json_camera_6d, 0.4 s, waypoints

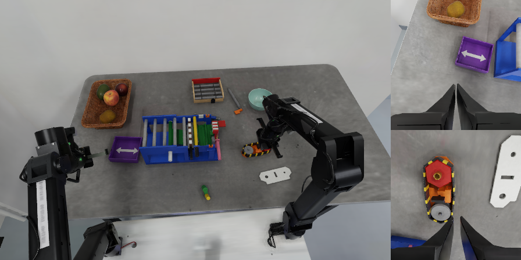R 260 69 890, -9 55 83, 25 82 -52, 9. L -346 85 722, -11 0 99, 97 -21 11, 0. Camera 865, -1 -57 -82
{"right": {"position": [0.260, 0.069, 0.890], "rotation": [0.963, -0.165, 0.212, 0.254, 0.816, -0.519], "gripper": 0.009}, "left": {"position": [-0.346, 0.085, 0.722], "rotation": [-0.206, -0.978, -0.020, 0.972, -0.207, 0.107], "gripper": 0.000}}

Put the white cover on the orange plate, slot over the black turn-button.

{"right": {"position": [0.274, 0.113, 0.867], "rotation": [0.969, -0.188, 0.161, 0.246, 0.801, -0.546], "gripper": 0.008}, "left": {"position": [-0.346, 0.085, 0.722], "rotation": [-0.207, -0.978, -0.020, 0.972, -0.208, 0.108], "gripper": 0.000}}
